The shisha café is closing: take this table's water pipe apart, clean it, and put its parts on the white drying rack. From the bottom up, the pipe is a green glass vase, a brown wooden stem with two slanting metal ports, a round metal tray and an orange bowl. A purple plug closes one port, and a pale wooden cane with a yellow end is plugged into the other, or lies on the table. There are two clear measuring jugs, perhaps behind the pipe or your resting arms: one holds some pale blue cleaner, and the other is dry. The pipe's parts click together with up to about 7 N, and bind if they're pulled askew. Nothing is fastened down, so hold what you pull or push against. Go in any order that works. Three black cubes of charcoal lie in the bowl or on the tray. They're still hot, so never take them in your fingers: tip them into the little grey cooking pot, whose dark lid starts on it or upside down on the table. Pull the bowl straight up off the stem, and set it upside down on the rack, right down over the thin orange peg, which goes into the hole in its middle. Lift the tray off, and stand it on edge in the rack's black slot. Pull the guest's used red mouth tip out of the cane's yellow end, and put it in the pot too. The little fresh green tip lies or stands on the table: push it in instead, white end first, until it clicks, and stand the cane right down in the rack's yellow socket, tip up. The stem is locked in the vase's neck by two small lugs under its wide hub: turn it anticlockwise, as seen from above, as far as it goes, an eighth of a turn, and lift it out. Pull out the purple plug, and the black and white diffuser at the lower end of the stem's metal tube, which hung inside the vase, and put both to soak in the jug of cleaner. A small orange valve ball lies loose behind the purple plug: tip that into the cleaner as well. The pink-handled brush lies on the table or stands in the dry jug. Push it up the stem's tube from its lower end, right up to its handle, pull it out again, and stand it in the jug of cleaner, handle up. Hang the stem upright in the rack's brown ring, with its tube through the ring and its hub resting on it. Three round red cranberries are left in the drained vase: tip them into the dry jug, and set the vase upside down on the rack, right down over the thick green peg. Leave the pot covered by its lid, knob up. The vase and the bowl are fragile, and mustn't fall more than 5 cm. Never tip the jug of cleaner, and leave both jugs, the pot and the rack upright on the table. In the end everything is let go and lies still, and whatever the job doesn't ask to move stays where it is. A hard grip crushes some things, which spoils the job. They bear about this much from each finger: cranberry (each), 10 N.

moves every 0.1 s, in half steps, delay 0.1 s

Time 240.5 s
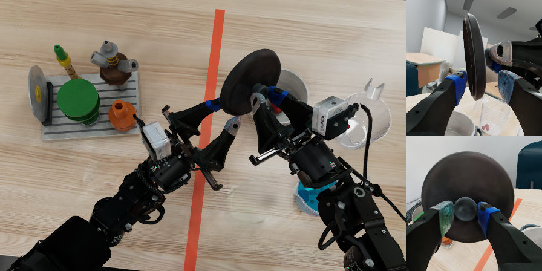C572 R520665326447502585579538549023e563649233 L511670322571456554550477416033e446662257

L477518476502502502500
L460532464
L451536459
R507514507487500491490 L467528474
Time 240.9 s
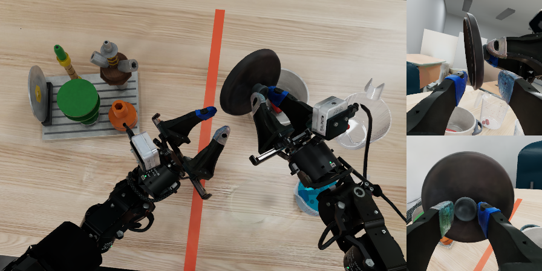C572 R520665326447502585579538549023e563649233 L504673317571455553550479416033e444662256

R514526515476500481490 L489516489
R516526520473500475490 L500502496
R516526520473500475490
R514530518471500477490
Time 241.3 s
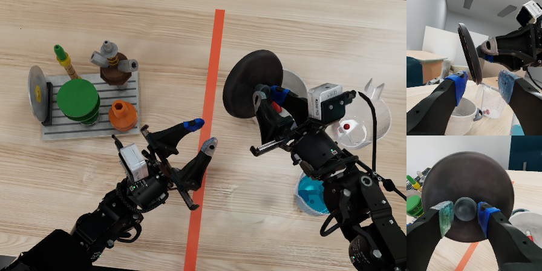C572 R522672329448526582584534542023e565647237 L502676315572456554550479416033e442662254

R514530518471500477490
R516530520473500475490
R518532520473500473490 Le491496509
R520532520471500473490 Le491496509
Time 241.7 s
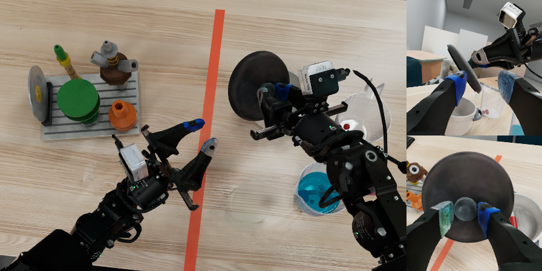C572 R525678332455552573589527536023e565646244 L503676315572457554549477416033e441662254

R516532520471500475490
R516532520473500475490 L498498504
R516532520473500475490
R516532520471502475490
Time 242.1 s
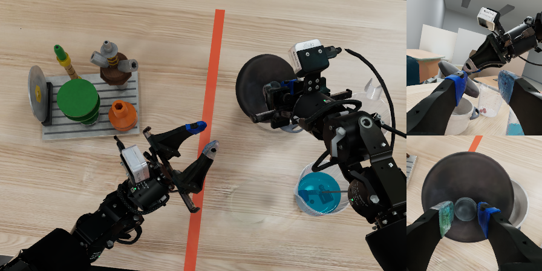C572 R528685336466573559593518532023e563644254 L503676314573457553549478415033e441662255

R518532520471502473490
R518532520471500473490
R518532520471500475490
R514520513484500486490
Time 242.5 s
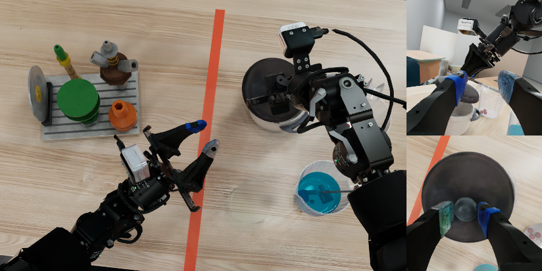C572 R531692340481589542596507528023e557642265 L503676315573456553549478415033e441662255

R511518509486500487490
R511522509484500486490
R507520509484500486490
R507512507489500489490
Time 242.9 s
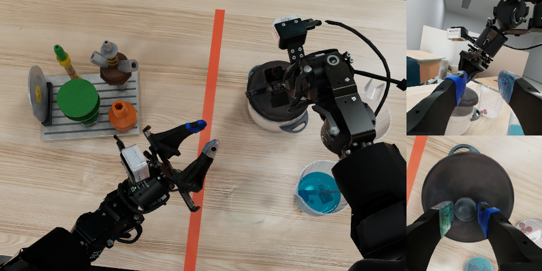C572 R532696342489594533596502528023e552640271 L503676315573456553549478415033e441662255

R508514503493502495490
R506514501
R504514502
R502516502
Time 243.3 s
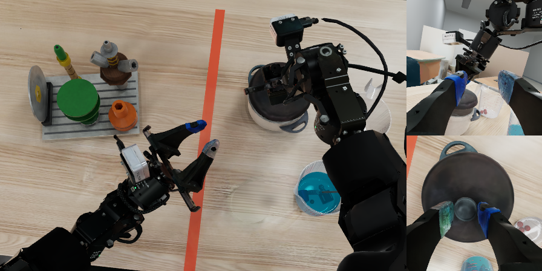C572 R533698342491595531596501527023e549639274 L503676315573456553549478415033e441662255

R500516500500498498490
R500508500
hold
hold
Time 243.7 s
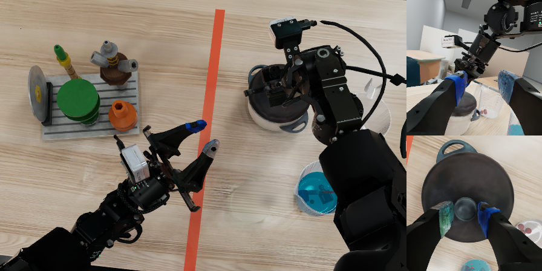C572 R533700342491595530596500527023e548639274 L503676315573456553549478415033e441662255

hold
R500510496
R497520494498500502490
R498520496
R500518496
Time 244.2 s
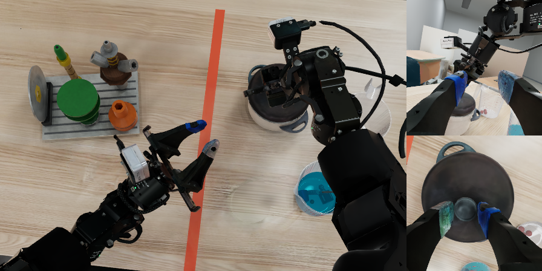C572 R533702343491595531596501528023e548639274 L503676315573456553549478415033e441662255

R502510498500500500527
R502506498500500500527
R500502500500500500519
R502502498
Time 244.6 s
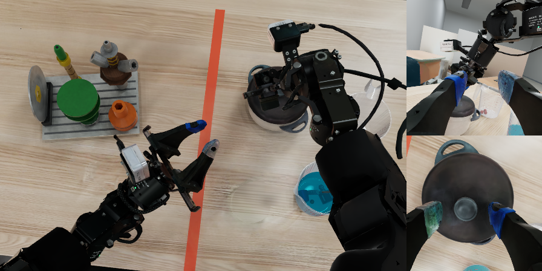C572 R533703343490595531596501527049e547640274 L503676315573456553549478415033e441662255

hold
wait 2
R507472491
R512442482498502500500
R511454491
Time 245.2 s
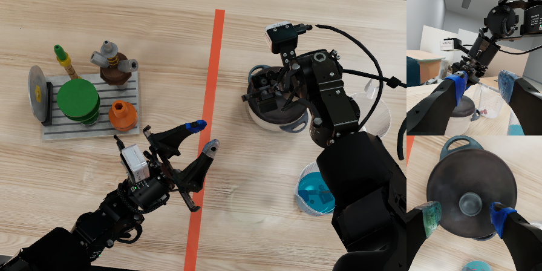C572 R533699340491595529596500529049e549640273 L503676315573456553549478415033e441662255

R500480500
R498496500
hold
hold
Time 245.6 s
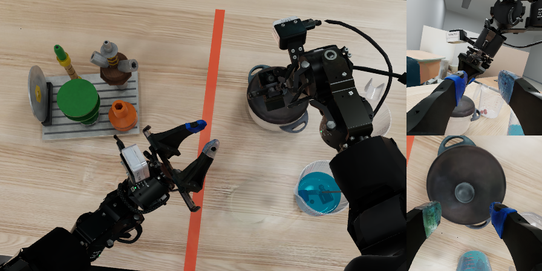C572 R534696340491595530596500529049e552639272 L503676315573456553549478415033e441662255

hold
hold
hold
hold
hold
